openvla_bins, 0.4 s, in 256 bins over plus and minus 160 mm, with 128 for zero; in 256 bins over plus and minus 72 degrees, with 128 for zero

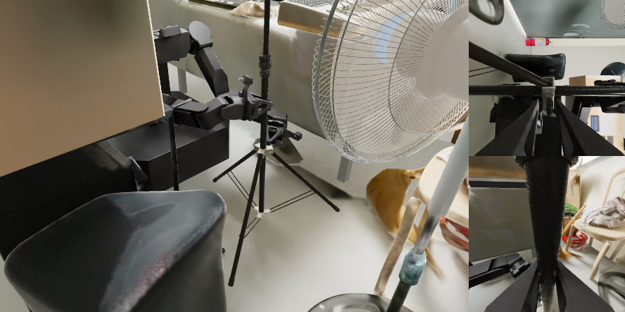R 115 -178 1188, 92 -15 35, 38 53 -76, 20. L 132 -47 1332, -35 55 -76, -1 -81 -59, 28. Camera 394, 0 -83 -56

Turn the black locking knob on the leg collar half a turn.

128 128 128 128 128 128 0 125 129 126 128 128 128 72
